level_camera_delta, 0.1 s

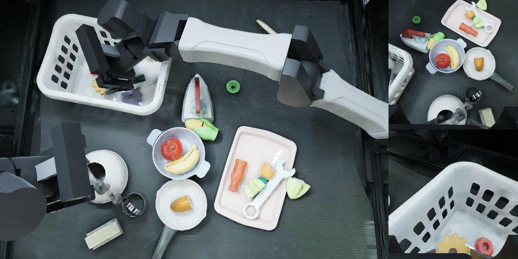R -217 674 264, -79 54 -29, -38 -6 92, 50. L -194 519 30, 56 82 15, 24 1 -97, 45. Camera 718, -1 98 21, 100 1 0

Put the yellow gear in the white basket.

R500500500500500500512 L500500500500500500499
